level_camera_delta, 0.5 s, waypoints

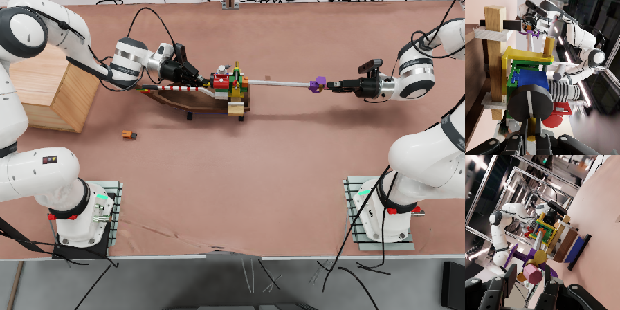R 356 876 629, -100 -5 2, -4 91 40, 38. L -101 857 627, 89 -8 -44, -1 -99 16, 13. Camera 1027, 0 93 37, 100 0 0

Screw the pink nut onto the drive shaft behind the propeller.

R497498496501501499501 L501497496499501499487
